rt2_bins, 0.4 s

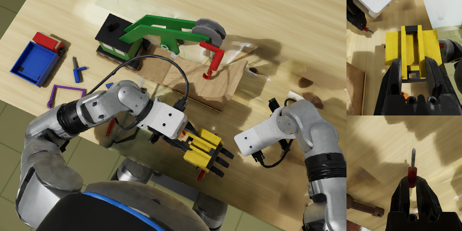R 305 -167 56, 4 3 -100, 61 79 5, 10. L 186 -9 133, -6 -88 -48, -100 8 -2, 28. Camera 107 -5 712, 19 9 -98, 43 -90 0

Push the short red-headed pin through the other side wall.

0 112 120 141 142 118 163 255 115 88 117 121 132 98 203
